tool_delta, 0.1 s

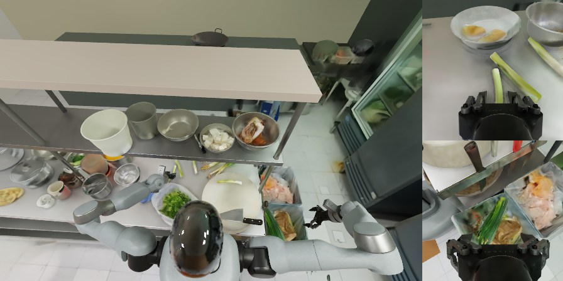R 564 1152 354, -31 93 22, 59 1 81, 100. L -280 1234 699, 15 75 65, 97 0 -22, 45. Camera 1249, 0 77 63, 100 0 0

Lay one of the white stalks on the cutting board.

R500500500500500500501 L494502502500499500501
